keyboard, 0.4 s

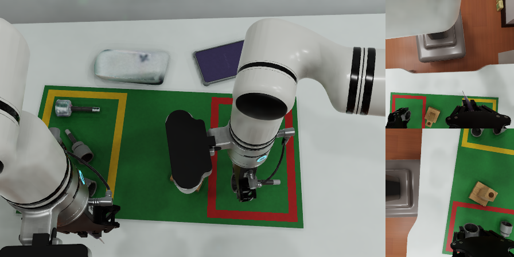R 77 671 218, 4 100 0, -13 0 99, 33. L -127 540 115, 0 100 0, -100 0 -3, 10. Camera 763, 0 91 42, 100 0 0

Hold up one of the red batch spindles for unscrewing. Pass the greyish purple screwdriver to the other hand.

R> d1 f2 w2 l2 x32 L> e12 x10
